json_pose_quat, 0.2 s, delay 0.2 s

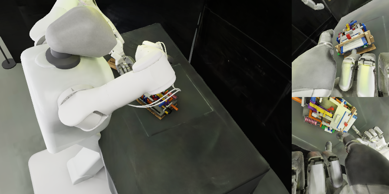R 427 5 212, -7 -8 -99, -100 -5 8, 24, tips -48 -79 197, -45 -110 197, -27 -77 97, -8 -80 92, 11 -86 81. L 369 112 117, 14 -99 5, -21 -8 -97, 71, tips -58 54 198, -58 138 198, -27 78 98, -5 79 94, 13 85 84. Camera -59 -776 1223, 29 53 -80, 89 -46 1
{"right": {"position": [0.427, 0.005, 0.212], "rotation": [0.054, 0.725, -0.687, 0.001], "gripper": 0.024, "thumb": [-0.048, -0.079, 0.197], "index": [-0.045, -0.110, 0.197], "middle": [-0.027, -0.077, 0.097], "ring": [-0.008, -0.080, 0.092], "little": [0.011, -0.086, 0.081]}, "left": {"position": [0.369, 0.112, 0.117], "rotation": [0.030, 0.126, -0.679, 0.723], "gripper": 0.071, "thumb": [-0.058, 0.054, 0.198], "index": [-0.058, 0.138, 0.198], "middle": [-0.027, 0.078, 0.098], "ring": [-0.005, 0.079, 0.094], "little": [0.013, 0.085, 0.084]}}

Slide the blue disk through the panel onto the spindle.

{"right": {"rotation": [0.054, 0.725, -0.686, 0.001], "gripper": 0.027, "thumb": [-0.048, -0.080, 0.197], "ring": [-0.008, -0.079, 0.092]}, "left": {"position": [0.371, 0.108, 0.117], "gripper": 0.074}}
